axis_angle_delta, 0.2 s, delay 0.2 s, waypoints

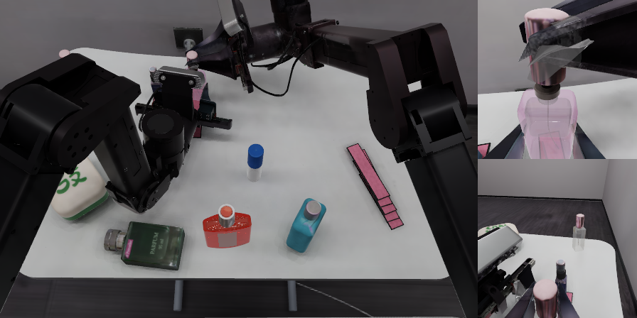R 483 64 112, -19 98 -11, 98 19 -1, 18. L 477 69 38, 96 -21 -18, -22 -98 1, 39. Camera -5 -5 691, 45 -1 -89, 0 -100 1

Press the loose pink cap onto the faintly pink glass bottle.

right position: -0.1 0.0 -2.5; rotation: -0.59 0.54 -0.60 2.8; gripper: 0.6
left position: 0.0 0.1 0.1; rotation: 0.89 -0.37 -0.27 0.8; gripper: 2.7
